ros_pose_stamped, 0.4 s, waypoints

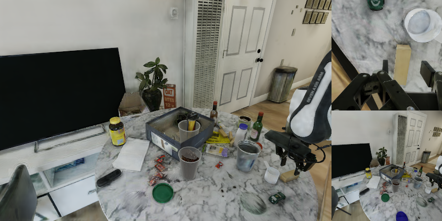R 266 -93 69, -9 -2 -100, 91 -41 -8, 52. Camera 259 603 592, 66 -61 -45, -69 -72 -3
pose: {position: {x: 0.2657, y: -0.0929, z: 0.0691}, orientation: {x: -0.837, y: -0.545, z: 0.045, w: 0.017}}
gripper: {position: 0.0524}

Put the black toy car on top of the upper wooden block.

pose: {position: {x: 0.2643, y: -0.0126, z: 0.0838}, orientation: {x: -0.824, y: -0.563, z: 0.053, w: 0.034}}
gripper: {position: 0.0518}
